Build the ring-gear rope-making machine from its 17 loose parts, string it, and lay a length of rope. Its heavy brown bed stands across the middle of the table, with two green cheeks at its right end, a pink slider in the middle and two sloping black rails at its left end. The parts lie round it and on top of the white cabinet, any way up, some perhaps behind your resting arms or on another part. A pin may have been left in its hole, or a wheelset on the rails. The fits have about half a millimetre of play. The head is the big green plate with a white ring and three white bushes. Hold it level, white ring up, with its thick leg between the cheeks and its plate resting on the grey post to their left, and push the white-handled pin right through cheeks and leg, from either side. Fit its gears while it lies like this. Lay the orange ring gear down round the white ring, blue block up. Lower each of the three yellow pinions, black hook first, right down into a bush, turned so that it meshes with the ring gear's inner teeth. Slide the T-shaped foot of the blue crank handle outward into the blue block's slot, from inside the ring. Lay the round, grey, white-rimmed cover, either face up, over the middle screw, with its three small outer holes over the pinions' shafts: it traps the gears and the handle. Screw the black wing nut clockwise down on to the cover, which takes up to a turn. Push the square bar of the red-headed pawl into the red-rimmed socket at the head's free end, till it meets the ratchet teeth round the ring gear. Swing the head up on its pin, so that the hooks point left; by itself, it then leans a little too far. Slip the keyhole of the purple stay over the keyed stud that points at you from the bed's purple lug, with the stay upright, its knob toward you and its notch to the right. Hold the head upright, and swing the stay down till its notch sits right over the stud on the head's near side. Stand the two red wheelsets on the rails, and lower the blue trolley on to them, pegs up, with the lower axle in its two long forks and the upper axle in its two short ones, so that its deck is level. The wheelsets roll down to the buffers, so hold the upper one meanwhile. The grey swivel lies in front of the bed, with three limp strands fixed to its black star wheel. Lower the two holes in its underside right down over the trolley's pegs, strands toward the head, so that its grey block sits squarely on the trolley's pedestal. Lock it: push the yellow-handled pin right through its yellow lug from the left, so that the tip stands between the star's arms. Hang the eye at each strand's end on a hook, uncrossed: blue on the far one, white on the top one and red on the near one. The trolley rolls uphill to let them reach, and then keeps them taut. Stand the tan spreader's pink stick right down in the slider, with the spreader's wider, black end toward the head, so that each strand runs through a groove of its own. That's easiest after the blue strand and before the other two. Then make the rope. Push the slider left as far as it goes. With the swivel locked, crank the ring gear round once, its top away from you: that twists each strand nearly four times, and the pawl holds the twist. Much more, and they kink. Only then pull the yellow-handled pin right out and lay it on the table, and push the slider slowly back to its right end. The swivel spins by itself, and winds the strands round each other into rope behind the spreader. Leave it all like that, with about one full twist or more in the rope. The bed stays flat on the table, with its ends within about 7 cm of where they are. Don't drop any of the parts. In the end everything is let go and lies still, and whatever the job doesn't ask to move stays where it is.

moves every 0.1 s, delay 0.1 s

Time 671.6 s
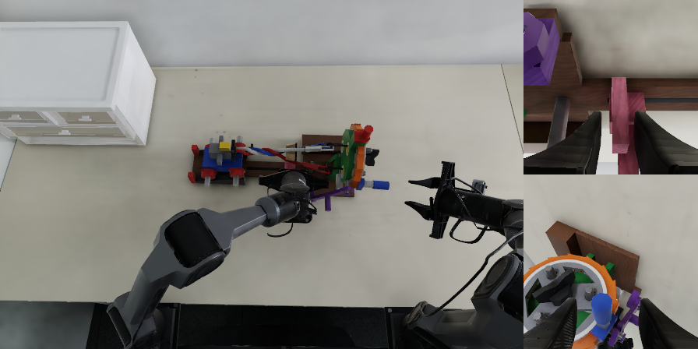C569 R575720325441567546490550414041 L509740345502581559400500504021

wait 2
L499494494
L497487488
L498478480
L498473475
L487469470500500500500
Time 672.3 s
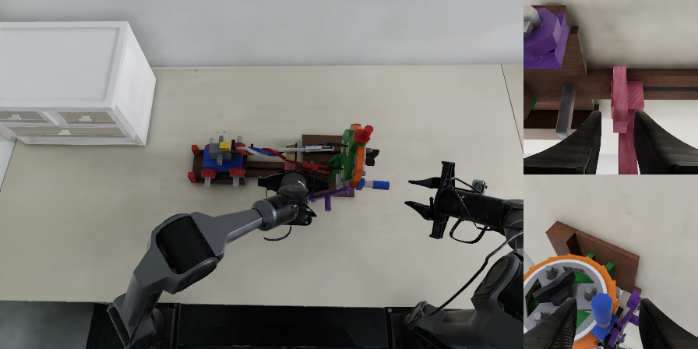C569 R575720325441567546490550414041 L510735341505580560400502505021

L475468468501501500500
L467473472503502499500
L464478478504502499500
L464481482505503498500
L475486487504503498500
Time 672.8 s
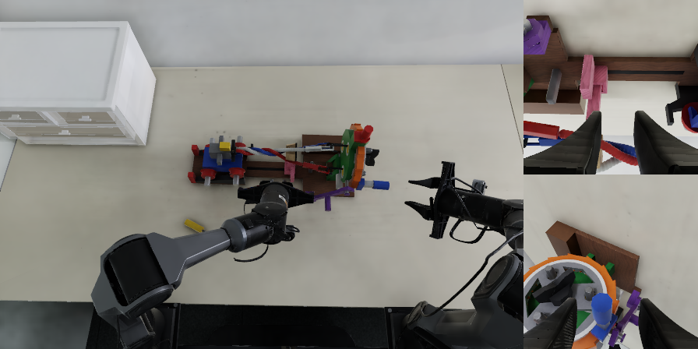C569 R575720325441567546490550414041 L498723330507578563400503507021

L475486489504503497500
L472484489504502497500
L467482487505503497500
L474486491504502498500
L472486492504502498500
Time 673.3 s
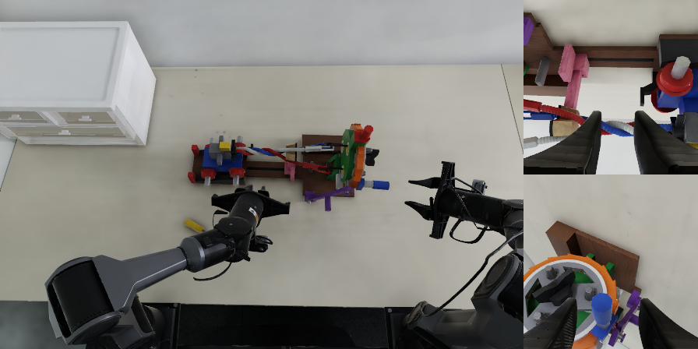C569 R575720325441567546490550414041 L487715324514573567401507513021

L470484492504502497500
L466482491505503497500
L473486493504503498500
L477488494503503499500
L480489495503503499500
